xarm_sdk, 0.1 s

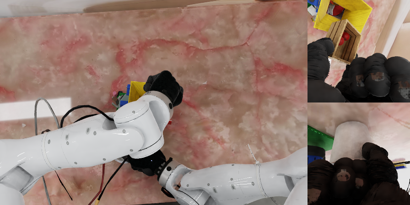R 315 39 63, -9 71 -70, -93 -30 -19, 0, tips 23 -139 189, 13 -154 190, 8 -122 129, 21 -120 123, 32 -118 111. L 428 -65 300, 7 12 -99, 86 -51 0, 42, tips -14 117 191, -13 173 194, -1 122 126, 9 123 120, 18 125 100. Camera 79 -20 1214, 34 -3 -94, -9 -100 0
right.set_servo_cartesian([315.1, 39.3, 63.1, -165.0, 43.9, -61.5])
right.set_gripper_position(0)
right.move_thumb(23.2, -139.0, 189.3)
right.move_index(13.3, -153.6, 189.7)
right.move_middle(8.3, -121.7, 129.4)
right.move_ring(21.2, -120.3, 123.2)
right.move_little(31.6, -117.9, 111.3)
left.set_servo_cartesian([427.7, -65.5, 299.6, 180.0, -7.8, 59.5])
left.set_gripper_position(373)
left.move_thumb(-14.1, 116.5, 190.7)
left.move_index(-13.4, 173.0, 194.1)
left.move_middle(-0.7, 121.8, 125.6)
left.move_ring(8.8, 122.8, 119.8)
left.move_little(17.8, 124.6, 100.4)

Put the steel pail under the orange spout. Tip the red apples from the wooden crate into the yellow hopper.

right.set_servo_cartesian([312.4, 40.2, 62.1, -165.2, 44.2, -61.6])
right.move_thumb(23.1, -139.1, 189.3)
right.move_index(13.3, -153.7, 189.8)
left.set_servo_cartesian([427.7, -65.5, 299.5, 180.0, -7.8, 59.4])
left.set_gripper_position(259)
left.move_thumb(-14.3, 116.6, 190.7)
left.move_index(-13.5, 173.1, 194.1)
left.move_middle(-0.8, 121.8, 125.5)
left.move_ring(8.8, 122.9, 119.7)
